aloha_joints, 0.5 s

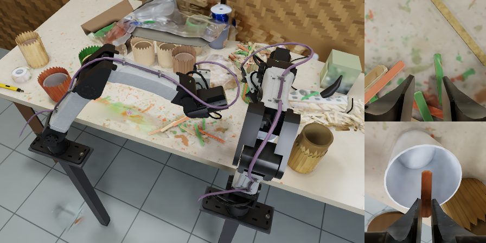R joints 0 75 60 -56 -3 -43, 257 -323 139, 31 6 -95, 67 -73 17, 9. L joints -68 129 102 -44 -49 -70, 286 -97 75, 78 10 -62, 17 -98 5, 26. Camera -362 -270 852, 58 21 -79, 34 -94 0
[-1.180, 2.249, 1.775, -0.775, -0.863, -1.221, 0.30, 0.002, 1.314, 1.046, -0.986, -0.059, -0.751, 0.10]

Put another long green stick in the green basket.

[-1.236, 2.439, 2.021, -1.019, -0.989, -1.484, 0.30, -0.004, 1.304, 1.057, -0.979, -0.002, -0.722, 0.00]
